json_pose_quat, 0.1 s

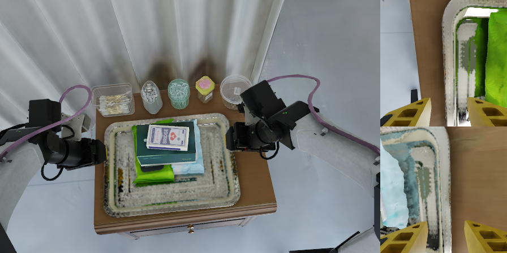R 306 -108 71, 17 33 -93, 2 -94 -33, 36. L 297 265 72, 19 -32 -93, 3 -94 33, 36. Camera 16 26 847, 41 -1 -91, -7 -100 -2
{"right": {"position": [0.306, -0.108, 0.071], "rotation": [0.168, -0.982, 0.004, -0.087], "gripper": 0.036}, "left": {"position": [0.297, 0.265, 0.072], "rotation": [0.166, 0.981, 0.029, 0.094], "gripper": 0.036}}

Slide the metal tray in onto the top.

{"right": {"position": [0.304, -0.108, 0.068], "rotation": [0.168, -0.982, 0.003, -0.082]}, "left": {"position": [0.295, 0.262, 0.069], "rotation": [0.174, 0.981, 0.028, 0.086], "gripper": 0.037}}
